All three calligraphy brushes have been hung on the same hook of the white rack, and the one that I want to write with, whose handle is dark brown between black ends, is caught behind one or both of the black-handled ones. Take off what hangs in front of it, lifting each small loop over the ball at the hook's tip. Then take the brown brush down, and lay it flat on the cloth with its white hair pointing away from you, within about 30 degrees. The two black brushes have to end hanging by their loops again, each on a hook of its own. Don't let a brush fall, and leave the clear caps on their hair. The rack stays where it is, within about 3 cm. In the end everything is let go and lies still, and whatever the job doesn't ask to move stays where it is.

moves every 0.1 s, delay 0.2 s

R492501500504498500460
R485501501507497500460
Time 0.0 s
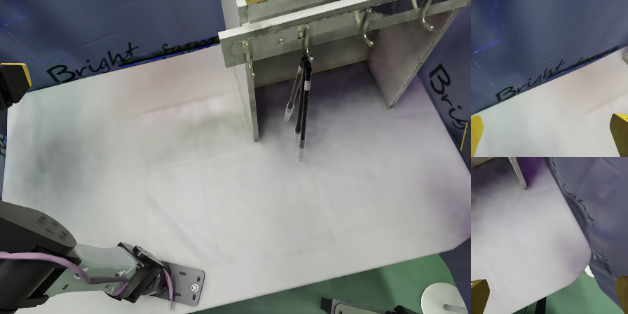C569 R583606287512588547598497480094 L395610332522555580597497476094

R473501501514494501460
R464496504520493501475
R459494506525492501484
R457492510528491502500
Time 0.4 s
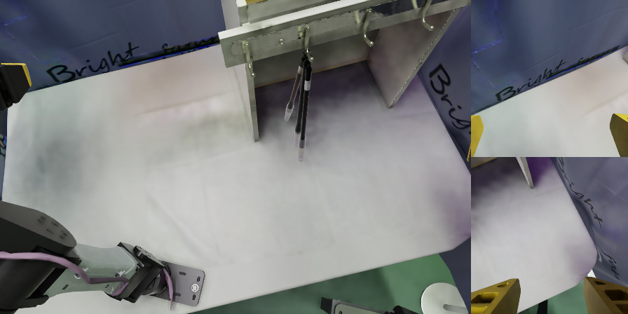C569 R578609286510585551599498484041 L395610332522555580597497476094

R459492513529492502500
R460491514529492503500
R461489515529493503500
R463487515530494503500
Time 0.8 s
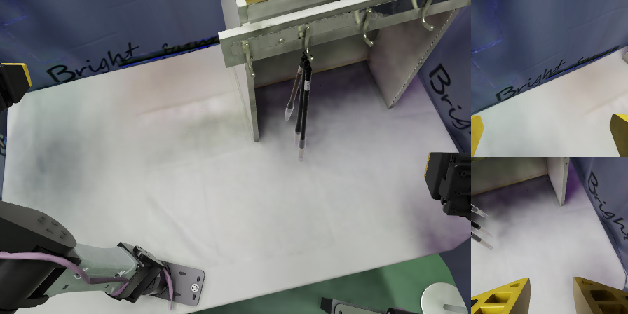C569 R563611285501572569600502497031 L395610332522555580597497476094

R463485515530495503500
R464484514531496503500
R464481516531497504500
R467482517530499505500
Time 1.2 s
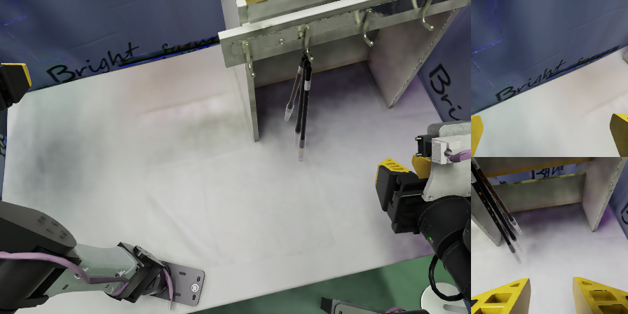C569 R548613285488553584599503513031 L395610332522555580597497476094

R480478515525502505500
R485475516523503506500
R487474517521503506500
R485479516518502505500
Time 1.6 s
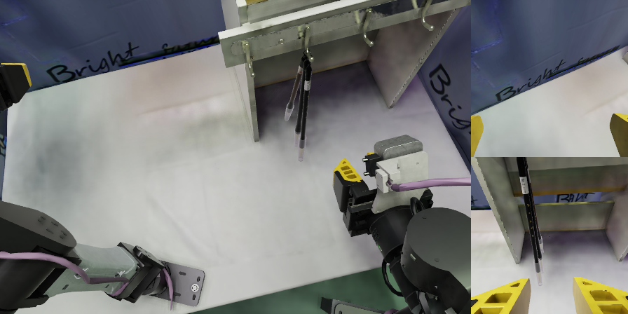C569 R536615288479536591598500522031 L395610332522555580597497476094

R484483514515500504500
R489484511513501503500
R492485510511501503500
R493485509510501503500
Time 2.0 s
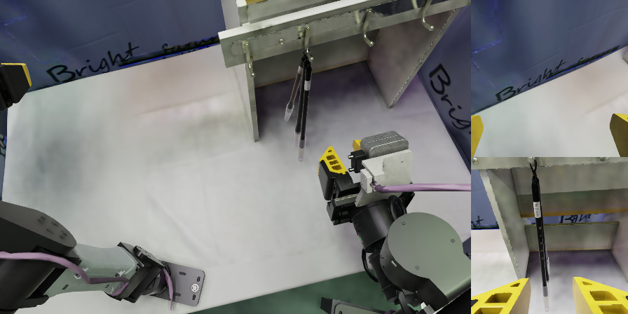C569 R531613291478525594597500522031 L395610332522555580597497476094

R494487509509501502500
R493490508508500502500
R493491507507500501500
R493491507507500501500
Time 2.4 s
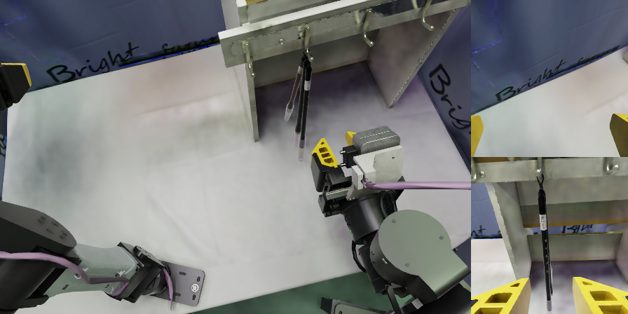C569 R528612294478518596597500523031 L395610332522555580597497476094

R495490505506500501500
R498491503505501502500
R500491502505501502500
R500492501504501501500
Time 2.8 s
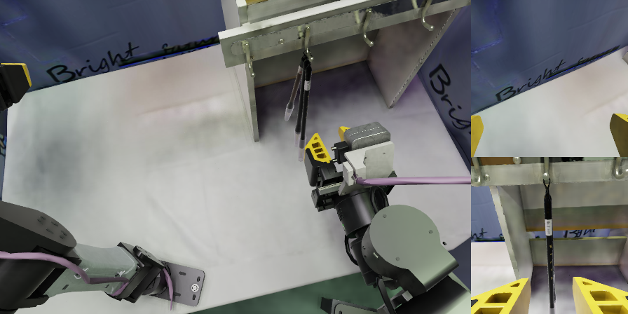C569 R526611296477516596597500523031 L395610332522555580597497476094

R500494501504501501500
R500494501503501501500
R500495501
R500496500
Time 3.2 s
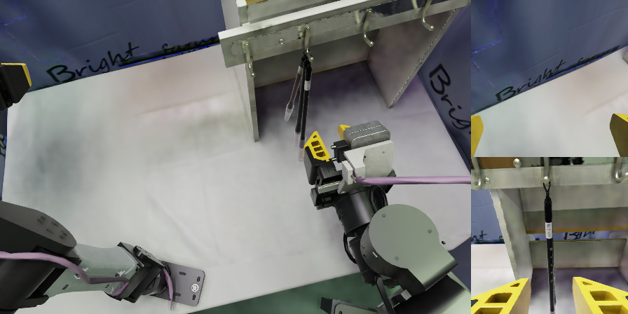C569 R526611296477514596597500523031 L395610332522555580597497476094

R500498500
hold
hold
hold
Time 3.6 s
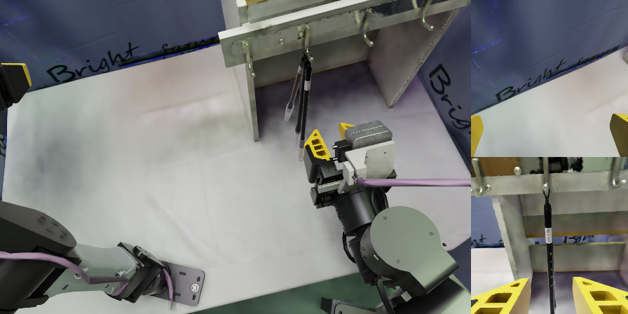C569 R526610296478512597597500522031 L395610332522555580597497476094

hold
R497503508
R495506516
R492507528
R490507533
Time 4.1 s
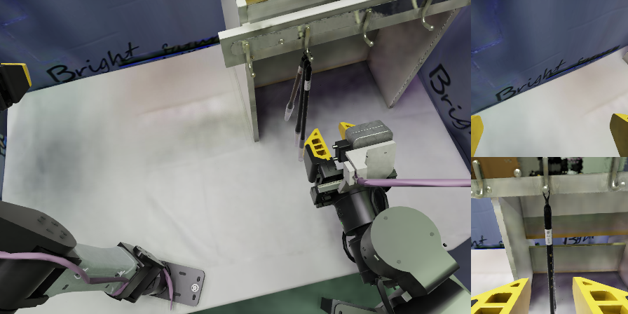C569 R526610297478512597597500522031 L395610332522555580597497476094

R491501529
R491492525504499502500
R493481521507499504500
R494480521507499504500
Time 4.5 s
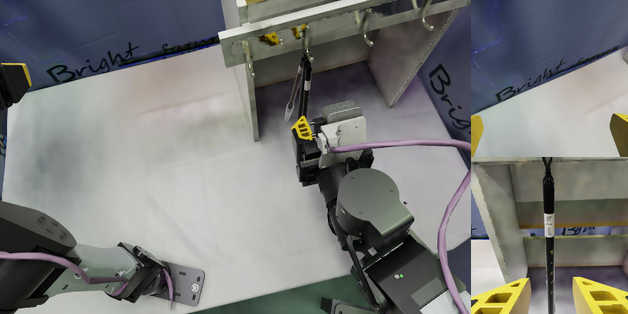C569 R523618306480519596598497521031 L395610332522555580597497476094

R496481518506499504500
R497482514505499503500
R497482512505499503500
R497483512504499503500
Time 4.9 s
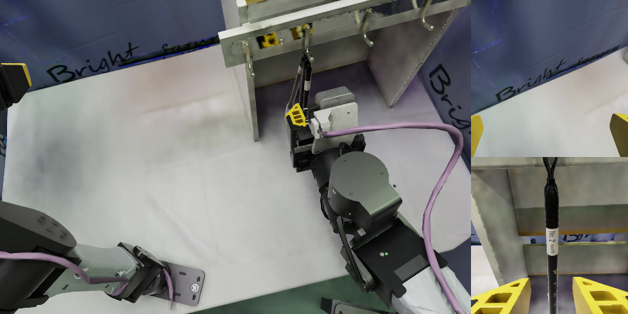C569 R522618312480517596598498521031 L395610332522555580597497476094

R498485512504499502500
R498486513503499502500
R498487512503499502500
R498486509503499502500
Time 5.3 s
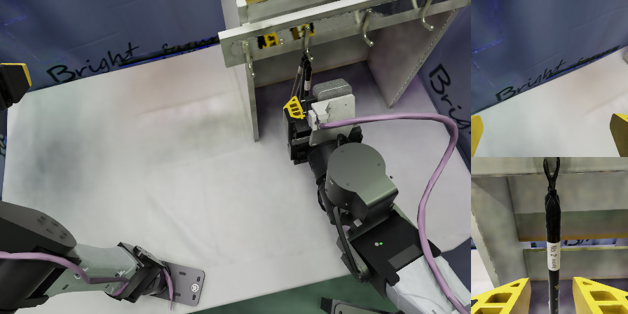C569 R521618314480516597598498521031 L395610332522555580597497476094

R499486506503499502500
R500486504503499502500
R500486504503499502500
R500486504503499502500
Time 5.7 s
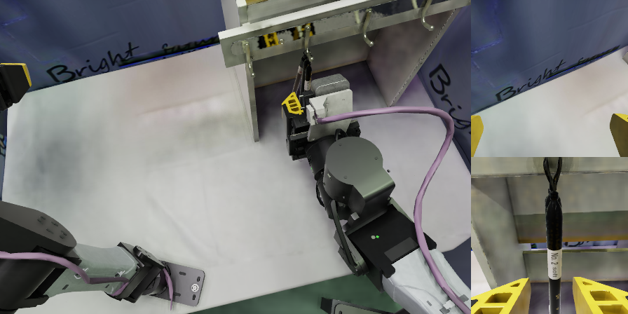C569 R520618316479515597598498521031 L395610332522555580597497476094

R500486504503499502500
R500489504
R499494502
hold
hold
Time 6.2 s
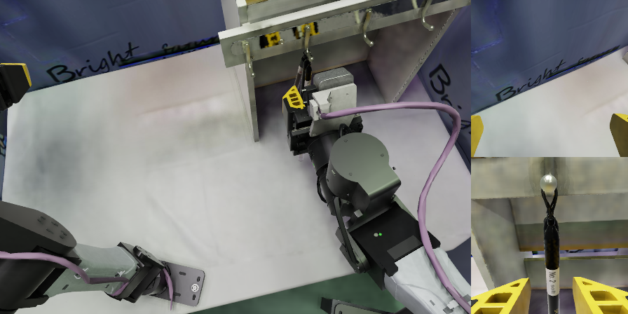C569 R520615317479513597598499522031 L395610332522555580597497476094

hold
hold
hold
R501500500500501500469
R501500500500501500469
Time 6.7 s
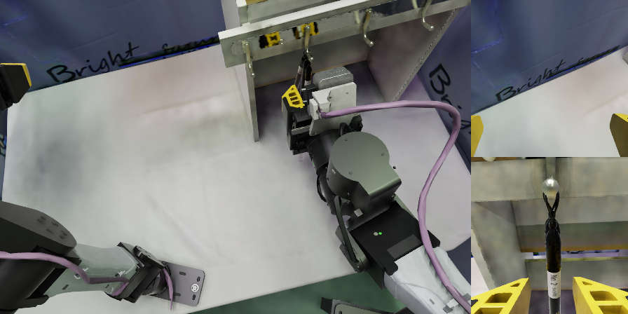C569 R520614317478512597597500522031 L395610332522555580597497476094

R501500500500501500488
R500500500500500500493
R500500500500500500493
R499500500500500500493
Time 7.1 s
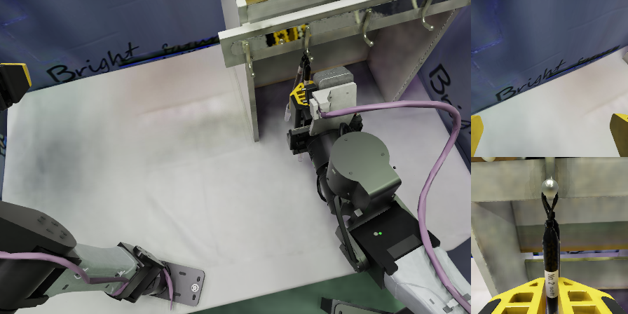C569 R520614317478512597598500522008 L395610332522555580597497476094

R499499499
R499498498
R500497498
R500496498
R500496497
R500496497
R500498496
R500498495
R501497495
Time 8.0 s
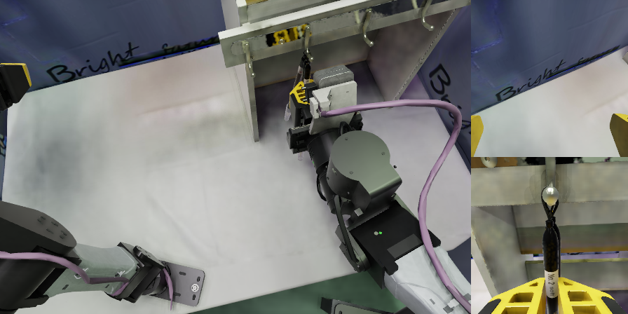C569 R520614317478512597598500522008 L395610332522555580597497476094

R501497495
R502496493
R502495492
R502495490
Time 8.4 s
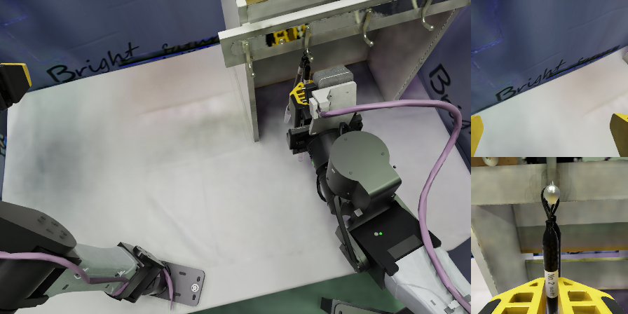C569 R520614317478512597598500522008 L395610332522555580597497476094

R502496490
R502499489
R501500489
R500502490
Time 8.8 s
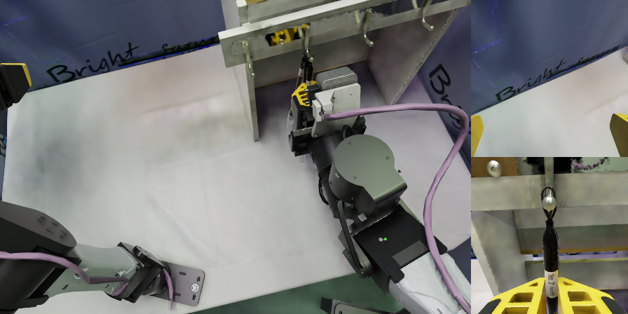C569 R521612315479512597598500522008 L395610332522555580597497476094

R500504493
R501508495
R502508495497500499493
R502508495497500499493
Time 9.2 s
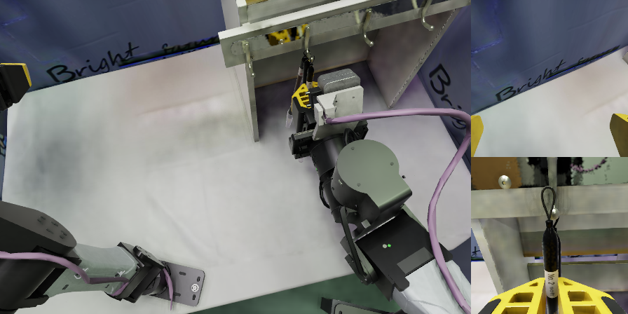C569 R520610314478510597597500522008 L395610332522555580597497476094

R502508496
R501507497
R500506499
R500503499
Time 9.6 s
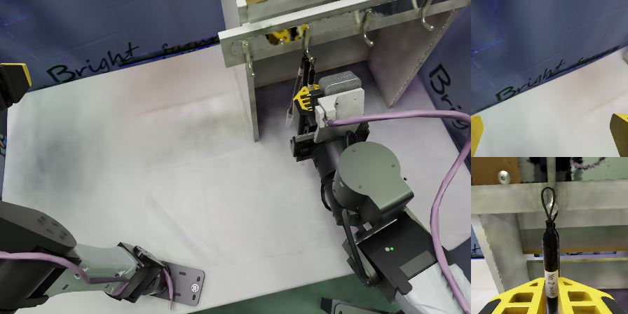C569 R521611313478511597597500522008 L395610332522555580597497476094

hold
hold
hold
hold
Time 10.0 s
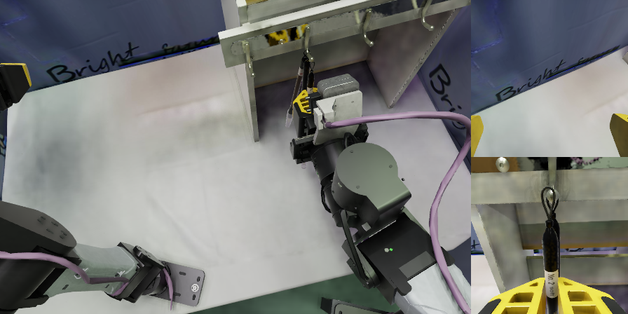C569 R521612313478513597597499522008 L395610332522555580597497476094

R504498493501500501493
R509498485502501501493
R522497487504500501493
R533497493504500501493
R541499504504500500494
R541499509503498499493
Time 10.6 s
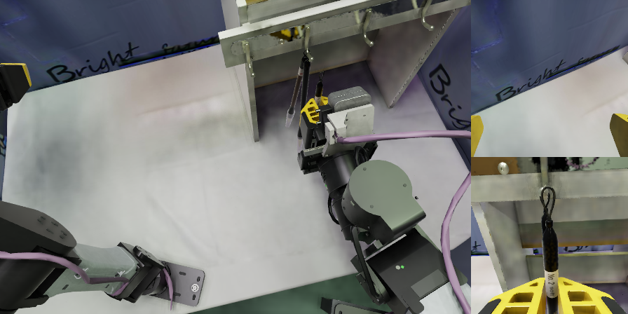C569 R523612309478511597598500522008 L395610332522555580597497476094

R527498509503495499493
R524495508505493499493
R525494509506492500493
R524494508506493499493
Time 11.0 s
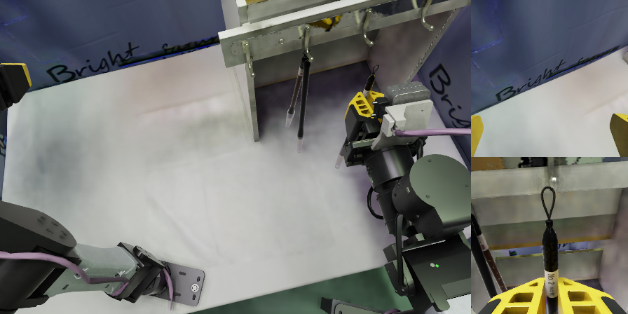C569 R540613311485510598599501515008 L395610332522555580597497476094

R526494510506493499493
R522493509506492499493
R522493509506493499494
R517493510506494498493
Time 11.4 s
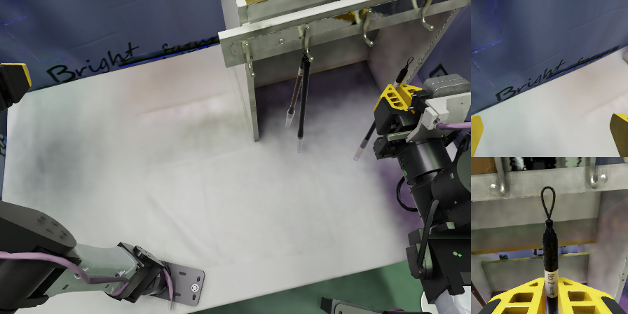C569 R551613313484507599599502516008 L395610332522555580597497476094

R511491511506493498493
R508491511506494498493
R505488509506495498493
R501484509507496497493
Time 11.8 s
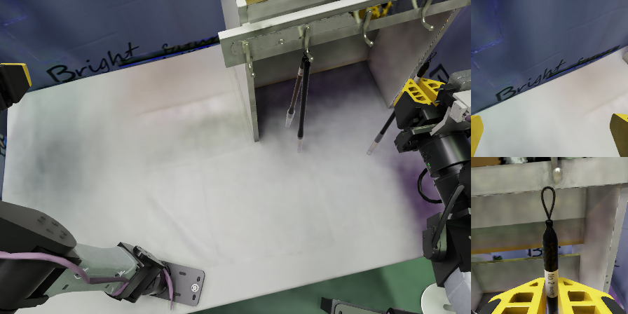C569 R560615317482506598598503518008 L395610332522555580597497476094

R499483510507497497493
R500484512506498497494
R500485513505498498493
R501484511505499498493
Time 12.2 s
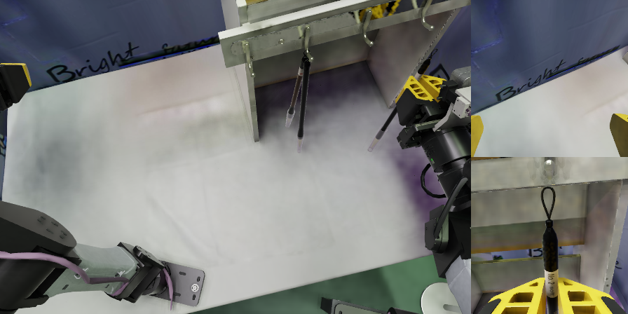C569 R560616318480505598598503520008 L395610332522555580597497476094

R500485510506499498494
R499486510505499498493
R499487509505499498493
R499486508505499498494
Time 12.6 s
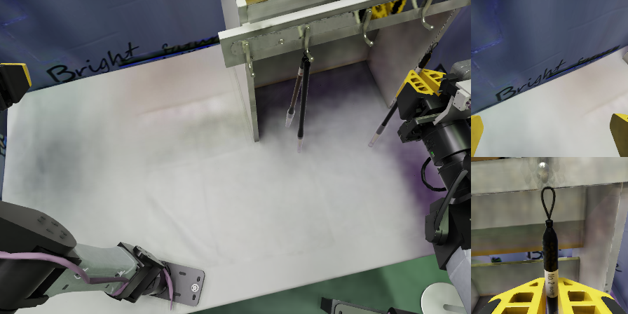C569 R561616321480505598598503520008 L395610332522555580597497476094

R500485506505499498494
R500486505505499498493
R500486505505499498493
R500487505504499498494
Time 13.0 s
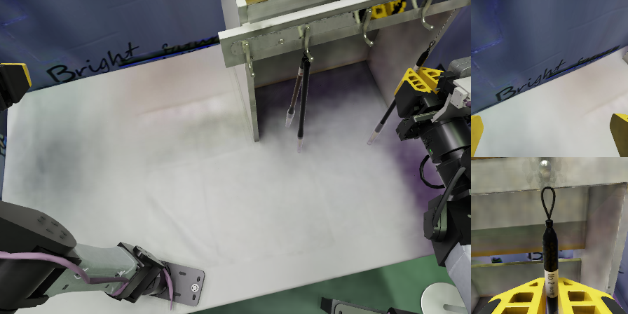C569 R560616322479504598598503521008 L395610332522555580597497476094

R500489504504499498494
R500492502503499498494
R500497501
hold
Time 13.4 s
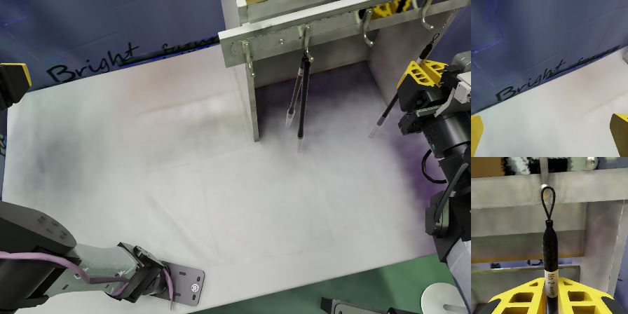C569 R561613323479502598598502521008 L395610332522555580597497476094

hold
hold
hold
R499501502
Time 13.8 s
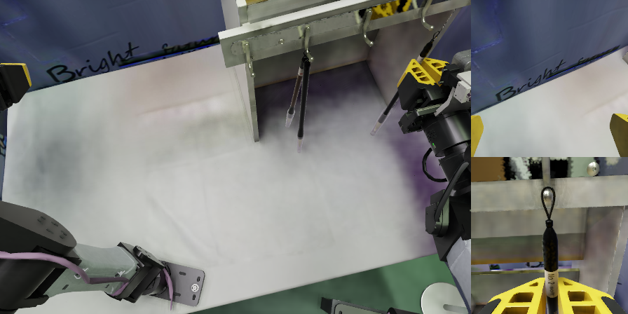C569 R561612323479501598598500521008 L395610332522555580597497476094

R498500504
R499501503
hold
hold
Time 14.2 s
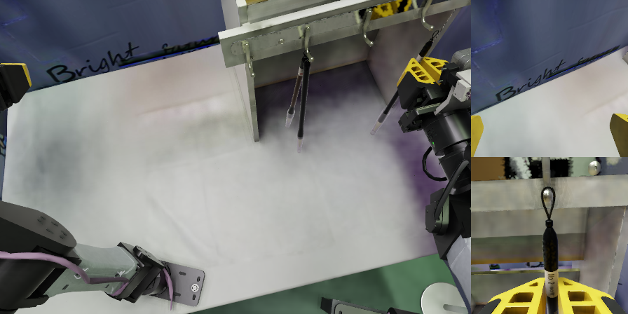C569 R560612324478501598598500522008 L395610332521555580597497476094

hold
R498500502
R497501503
R498501503
R500500502
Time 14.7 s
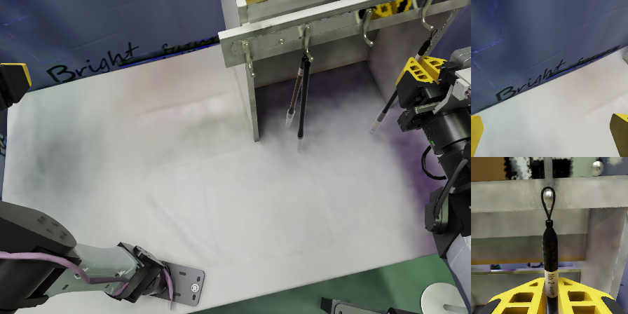C569 R560612324478501597597500522008 L395610332521555580597497476094

R502499501
R502499501
R502499501
hold
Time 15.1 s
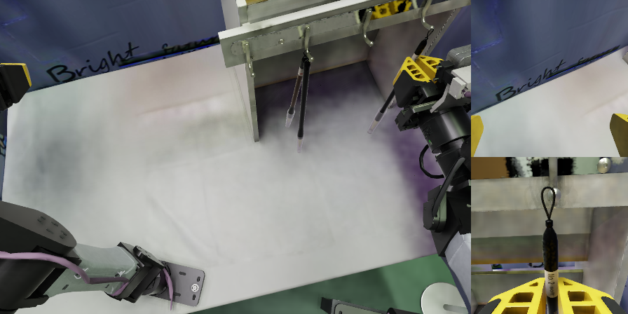C569 R559612325477501597597500523008 L395610332522555580597497476094

hold
hold
hold
hold
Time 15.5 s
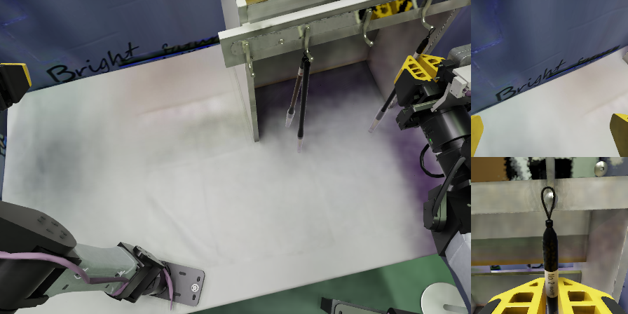C569 R560612325478501598598500522008 L395610332521555580597497476094

hold
R499501502
R499501504
R499502505
R499503506
R499503506
R498504506
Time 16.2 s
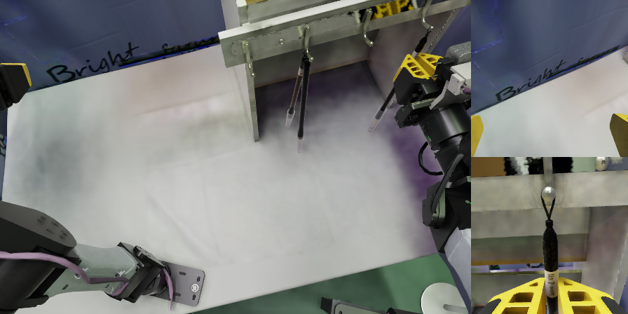C569 R560613326478501598598500522008 L395610332521555580597497476094

R499503504
R499501501
hold
hold
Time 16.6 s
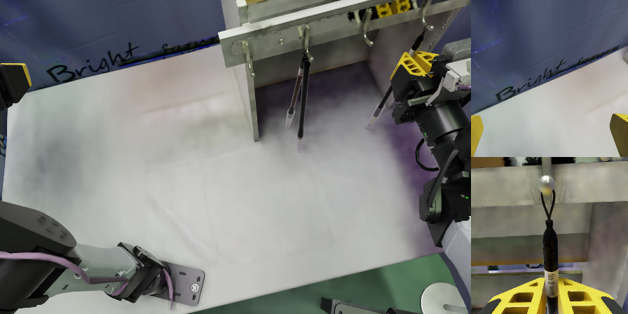C569 R559614328478501598598500522008 L395610332521555580597497476094

hold
R499500499500500500524
R499500499500500500523
R500500499500500500518
hold
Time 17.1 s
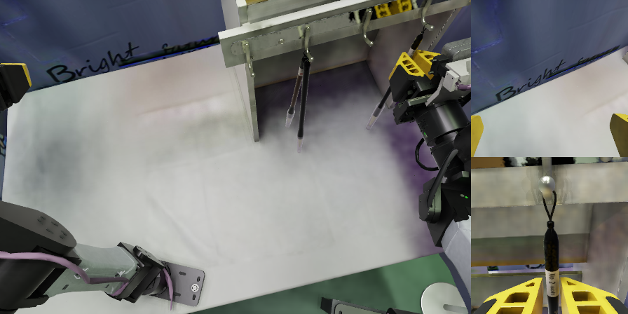C569 R559614328478501598598500522021 L395610332521555580597497476094

hold
hold
hold
hold
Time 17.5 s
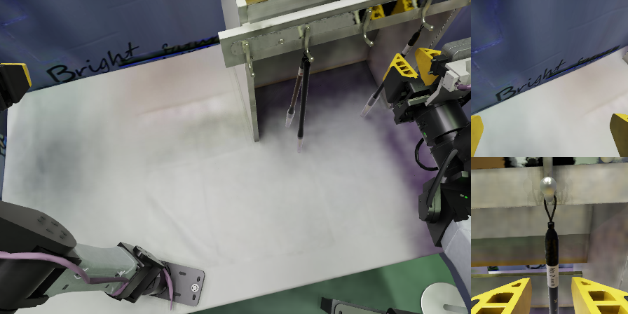C569 R559614328478501598598500522030 L395610332521555580597497476094

hold
hold
hold
hold
